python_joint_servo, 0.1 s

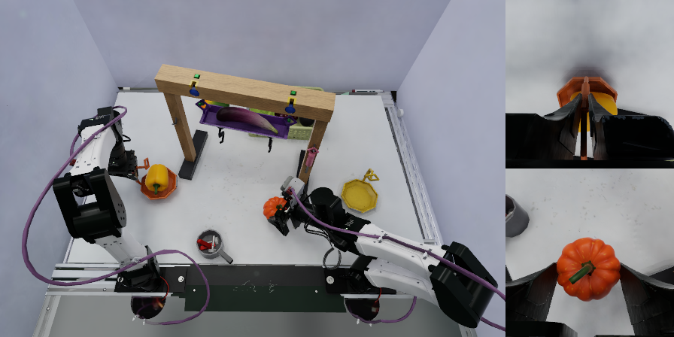R joints 46 57 17 16 -11 -2, 191 -65 86, 49 77 -41, 83 -55 -5, 81. L joints 15 97 77 -68 -12 -79, 294 390 99, -2 21 -98, 100 8 0, 11. Camera -172 21 944, 51 -1 -86, 0 -100 1
right.servo_j([0.800, 1.002, 0.290, 0.277, -0.194, -0.031])
right.gripper.move(0.081)
left.servo_j([0.262, 1.693, 1.344, -1.184, -0.208, -1.376])
left.gripper.move(0.011)

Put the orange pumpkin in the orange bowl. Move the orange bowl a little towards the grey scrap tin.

right.servo_j([0.920, 1.060, 0.344, 0.329, -0.144, -0.037])
right.gripper.move(0.040)
left.servo_j([0.271, 1.650, 1.304, -1.215, -0.220, -1.488])
left.gripper.move(0.000)
